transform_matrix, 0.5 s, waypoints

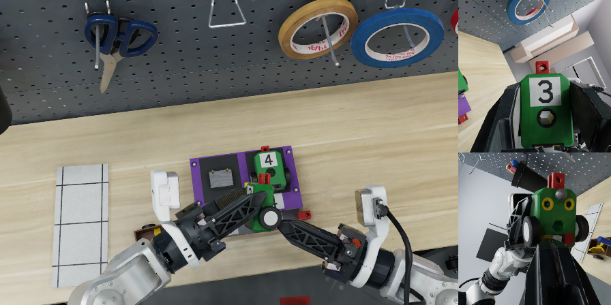R 228 -23 181, 48 87 6, 35 -13 -93, 0. L 268 11 187, 49 -87 0, -40 -22 89, 40. Camera 107 55 787, 35 -3 -94, -10 -100 0
right matrix: 0.802 0.350 0.484 0.228 -0.470 -0.130 0.873 -0.023 0.369 -0.928 0.060 0.181; gripper: 0.000
left matrix: 0.779 -0.395 0.487 0.268 0.435 -0.218 -0.874 0.011 0.451 0.892 0.003 0.187; gripper: 0.040

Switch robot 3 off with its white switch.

right matrix: 0.806 0.346 0.481 0.235 -0.468 -0.126 0.875 -0.016 0.363 -0.930 0.061 0.167
left matrix: 0.777 -0.399 0.487 0.269 0.430 -0.228 -0.873 0.011 0.460 0.888 -0.005 0.188; gripper: 0.030
